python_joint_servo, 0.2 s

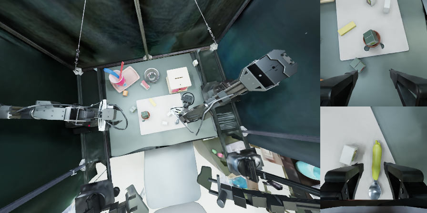R joints 21 9 23 -11 68 144, -87 -155 63, 22 -12 -97, -45 -89 1, 34. L joints -13 -41 49 2 52 -4, -43 224 185, -8 -50 -86, -98 17 0, 53. Camera -122 3 715, 16 -3 -99, -20 -98 0
right.servo_j([0.360, 0.159, 0.406, -0.185, 1.195, 2.509])
right.gripper.move(0.034)
left.servo_j([-0.219, -0.709, 0.847, 0.043, 0.900, -0.073])
left.gripper.move(0.053)

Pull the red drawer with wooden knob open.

right.servo_j([0.327, 0.053, 0.491, -0.350, 1.254, 2.321])
right.gripper.move(0.050)
